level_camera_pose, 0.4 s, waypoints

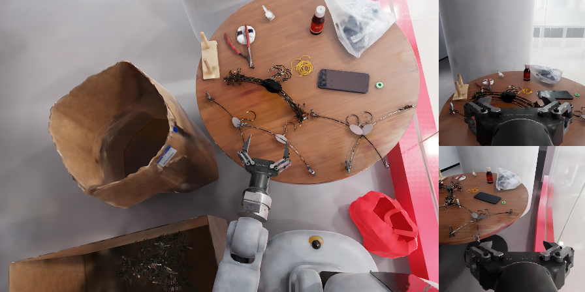R 548 854 111, -19 60 78, 97 -1 25, 102. L 4 847 262, 21 25 94, 98 -1 -22, 102. Camera 1040, -16 95 27, 99 16 0
R637713278481560578597499525102 L501712316521525594598499478102

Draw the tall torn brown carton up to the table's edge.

L491715317522535591597500477055
